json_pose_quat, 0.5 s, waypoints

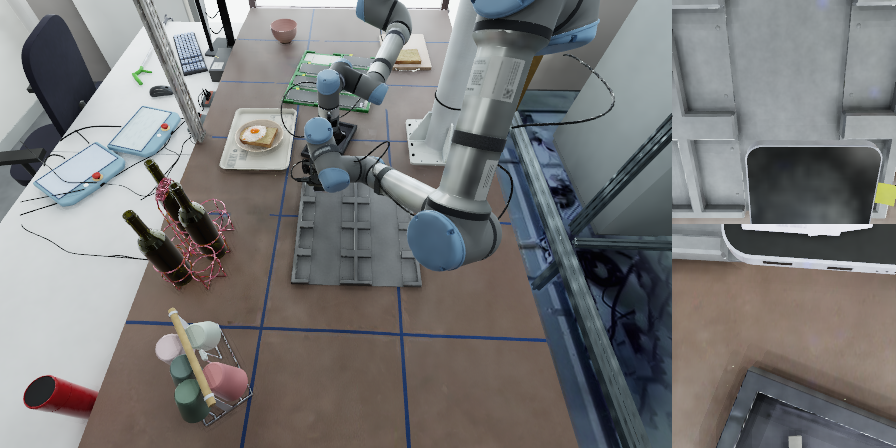R 439 77 19, 0 0 -100, 100 7 0, 7. L 444 279 86, -1 -35 -94, 100 -1 0, 76. Camera 369 1127 995, 3 -58 -82, -100 -4 -1
{"right": {"position": [0.439, 0.077, 0.019], "rotation": [0.001, 0.683, 0.730, 0.001], "gripper": 0.007}, "left": {"position": [0.444, 0.279, 0.086], "rotation": [0.123, 0.701, 0.691, -0.127], "gripper": 0.076}}

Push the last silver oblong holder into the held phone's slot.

{"right": {"position": [0.425, 0.123, 0.090], "rotation": [-0.001, 0.706, 0.708, 0.002], "gripper": 0.006}, "left": {"gripper": 0.036}}
